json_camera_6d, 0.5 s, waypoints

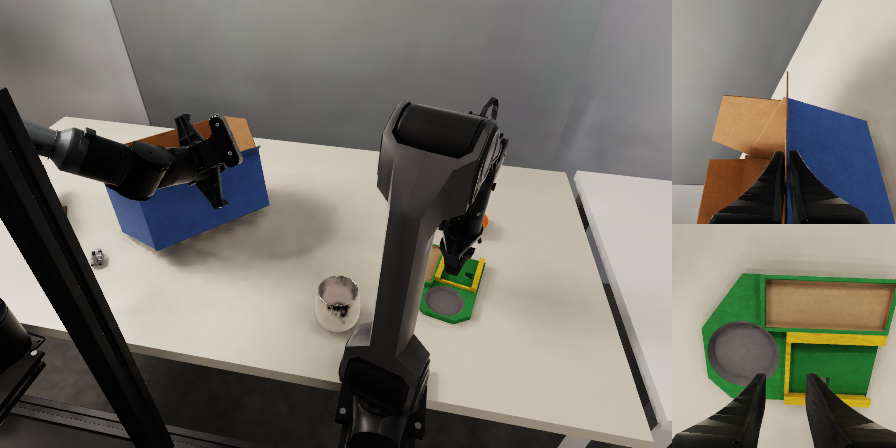R 205 64 801, -1 78 63, 40 -57 72, 28. L -205 -119 841, 29 -21 93, 38 92 9, 3. Camera 630, 1 -77 -64
{"right": {"position": [0.205, 0.064, 0.801], "rotation": [-0.917, -0.257, 0.306, 0.400, -0.572, 0.716], "gripper": 0.028}, "left": {"position": [-0.205, -0.119, 0.841], "rotation": [0.878, -0.329, -0.346, 0.381, 0.920, 0.090], "gripper": 0.003}}

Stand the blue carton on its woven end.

{"right": {"position": [0.205, 0.064, 0.801], "rotation": [-0.917, -0.257, 0.307, 0.400, -0.572, 0.716], "gripper": 0.028}, "left": {"position": [-0.191, -0.093, 0.836], "rotation": [0.902, -0.294, -0.315, 0.358, 0.918, 0.169], "gripper": 0.000}}
